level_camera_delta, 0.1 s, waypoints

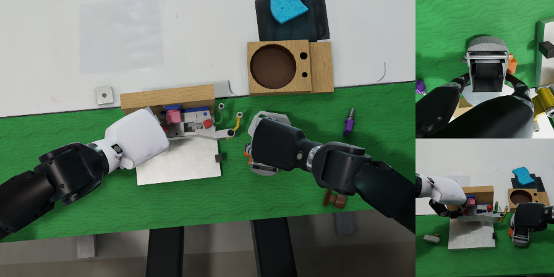R 124 1153 130, 5 97 24, -99 1 16, 53, tips 6 87 175, 8 157 188, -6 94 121, -25 98 124, -43 98 120. L -106 1049 110, -10 99 -12, 86 14 49, 0, tips 4 124 160, 5 151 165, 14 113 108, 34 116 106, 51 119 104. Camera 1218, 0 99 13, 100 0 0

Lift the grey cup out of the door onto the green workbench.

R518488496504494498453t500500500l500500500 L500500500500500500500t500500500i500500500
